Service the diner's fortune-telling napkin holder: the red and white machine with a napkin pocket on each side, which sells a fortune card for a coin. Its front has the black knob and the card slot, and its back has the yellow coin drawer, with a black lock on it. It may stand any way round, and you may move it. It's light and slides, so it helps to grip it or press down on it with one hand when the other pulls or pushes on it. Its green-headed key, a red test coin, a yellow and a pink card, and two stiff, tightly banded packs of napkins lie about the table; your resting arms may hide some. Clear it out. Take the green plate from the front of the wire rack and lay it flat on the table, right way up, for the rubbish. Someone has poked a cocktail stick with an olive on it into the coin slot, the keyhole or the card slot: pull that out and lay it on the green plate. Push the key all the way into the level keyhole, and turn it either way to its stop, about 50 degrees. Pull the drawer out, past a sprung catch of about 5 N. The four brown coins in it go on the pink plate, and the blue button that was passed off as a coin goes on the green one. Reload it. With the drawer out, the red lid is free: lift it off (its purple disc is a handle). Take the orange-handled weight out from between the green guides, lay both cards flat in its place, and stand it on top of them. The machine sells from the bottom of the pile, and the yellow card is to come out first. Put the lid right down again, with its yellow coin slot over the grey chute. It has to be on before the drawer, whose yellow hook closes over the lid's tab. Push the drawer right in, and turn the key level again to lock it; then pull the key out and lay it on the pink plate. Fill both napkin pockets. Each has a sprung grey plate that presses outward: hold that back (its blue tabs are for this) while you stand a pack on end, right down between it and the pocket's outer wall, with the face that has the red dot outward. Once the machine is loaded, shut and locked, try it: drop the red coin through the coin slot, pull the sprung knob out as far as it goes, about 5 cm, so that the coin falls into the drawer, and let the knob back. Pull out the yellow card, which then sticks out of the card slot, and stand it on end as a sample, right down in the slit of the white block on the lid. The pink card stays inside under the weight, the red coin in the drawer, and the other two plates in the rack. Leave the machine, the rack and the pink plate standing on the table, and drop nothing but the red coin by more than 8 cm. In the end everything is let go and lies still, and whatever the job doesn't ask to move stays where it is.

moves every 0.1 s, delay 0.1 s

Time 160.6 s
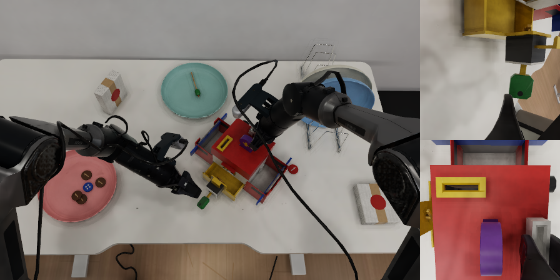C564 R533682342482597516563499578015 L495693312571567476554427458050

L500499497497500496500
L501499498498500497500
L500500498
L500500498
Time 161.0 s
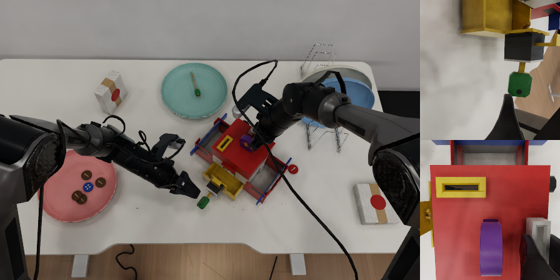C564 R533682342482597516563499578015 L495693311572565475553426458050

hold
hold
hold
hold
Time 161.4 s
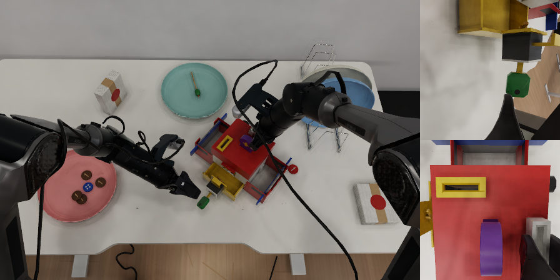C564 R533682342482597516563499578015 L495693311573564475551425459050

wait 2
R500503500 L506512494
R500505500 L511524490
R499506500 L515526489
R499508500 L516522492
